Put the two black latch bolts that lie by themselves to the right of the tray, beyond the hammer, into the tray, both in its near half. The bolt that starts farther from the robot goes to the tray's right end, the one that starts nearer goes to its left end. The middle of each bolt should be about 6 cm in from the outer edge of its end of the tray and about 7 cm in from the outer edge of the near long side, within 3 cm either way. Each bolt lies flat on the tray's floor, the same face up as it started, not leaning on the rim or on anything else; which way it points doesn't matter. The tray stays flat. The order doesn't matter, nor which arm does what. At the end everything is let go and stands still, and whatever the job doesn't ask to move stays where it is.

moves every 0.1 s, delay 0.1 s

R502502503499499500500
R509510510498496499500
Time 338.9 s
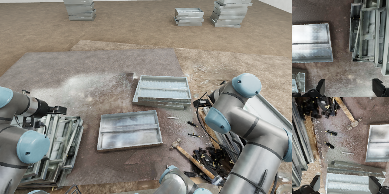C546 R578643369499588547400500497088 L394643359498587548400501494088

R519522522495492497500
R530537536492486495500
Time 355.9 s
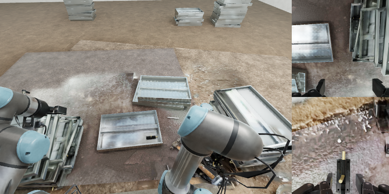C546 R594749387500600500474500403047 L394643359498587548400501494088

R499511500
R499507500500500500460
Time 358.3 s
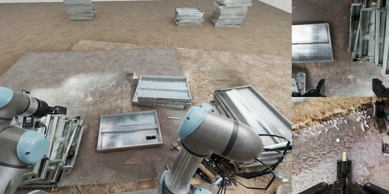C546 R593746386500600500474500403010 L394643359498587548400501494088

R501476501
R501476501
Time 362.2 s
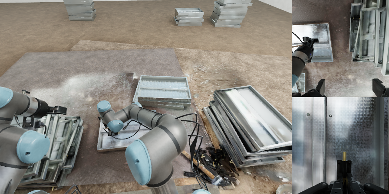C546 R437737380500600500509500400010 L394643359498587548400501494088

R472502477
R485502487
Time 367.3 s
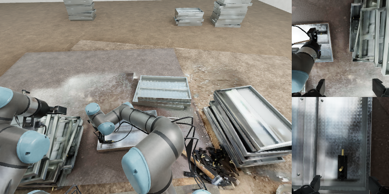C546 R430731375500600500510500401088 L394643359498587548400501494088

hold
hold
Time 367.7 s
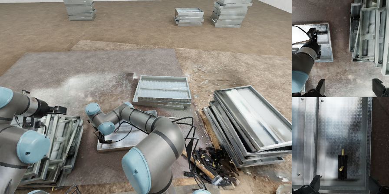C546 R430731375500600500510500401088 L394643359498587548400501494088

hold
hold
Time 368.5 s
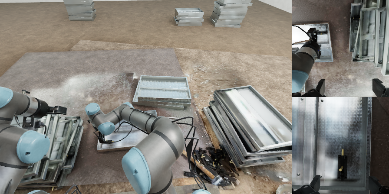C546 R430731375500600500510500401088 L394643359498587548400501494088

done
